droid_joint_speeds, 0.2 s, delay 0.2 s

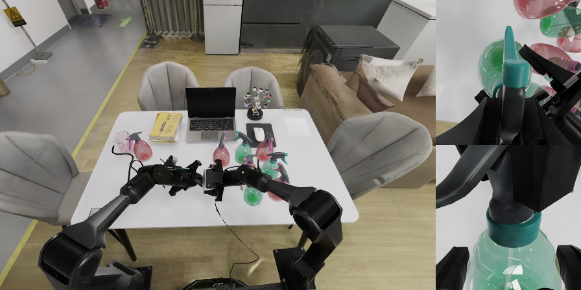R joints 33 98 -61 59 20 -108, 322 21 133, 34 65 -68, 91 -4 41, 68. L joints -29 86 -64 -26 43 -48, 295 61 196, 37 -53 -77, 39 -66 64, 14. Camera -115 0 864, 66 -3 -75, -5 -100 0

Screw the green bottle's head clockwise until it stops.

[0.00, 0.00, 0.00, 0.00, 0.00, -0.01, 0.45, 0.03, 0.02, -0.02, -0.07, 0.05, 0.12, 1.00]
